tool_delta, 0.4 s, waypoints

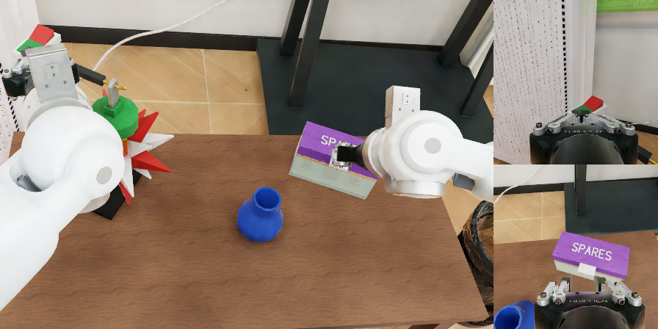R 293 706 576, 0 82 57, 100 -1 0, 36. L -228 544 586, -42 32 85, 89 0 45, 0. Camera 1130, 13 79 60, 99 -16 0

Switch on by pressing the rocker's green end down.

R501500500500500500499 L521500463500498500500
